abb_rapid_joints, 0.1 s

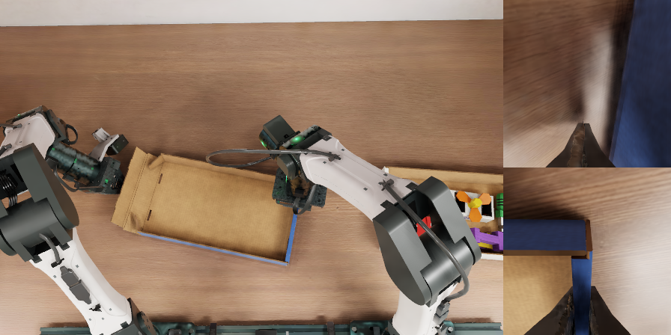R joints 35 112 75 -58 -1 46, 272 -59 32, -9 -3 -100, -21 -98 5, 9. L joints 27 127 87 -75 27 46, 312 317 19, -15 -58 -80, -17 -78 60, 0. Camera 33 30 886, 35 1 -94, -1 -100 -1
T_ROB_R: MoveAbsJ [34.6,112.1,75.2,-57.8,-1.3,46.4], vmax, fine, tool0;
T_ROB_R: g_MoveTo 8.7;
T_ROB_L: MoveAbsJ [27.0,127.5,87.0,-74.5,27.2,45.6], vmax, fine, tool0;
T_ROB_L: g_MoveTo 0.0;

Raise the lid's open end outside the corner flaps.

T_ROB_R: MoveAbsJ [34.3,112.4,75.2,-57.4,-1.4,47.3], vmax, fine, tool0;
T_ROB_R: g_MoveTo 0.0;
T_ROB_L: MoveAbsJ [25.5,125.2,84.0,-72.7,27.5,43.5], vmax, fine, tool0;
